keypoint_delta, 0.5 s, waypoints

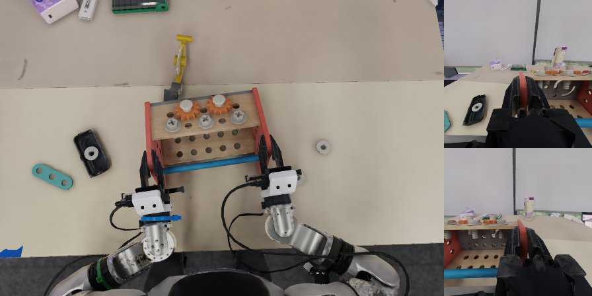R 96 680 200, -15 -8 99, 99 0 15, 10. L -133 678 166, -15 -8 99, 99 0 15, 10. Camera 847, 1 97 26, 100 -1 0

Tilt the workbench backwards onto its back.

R506500484538500506518500498 L506500509518500498538500506
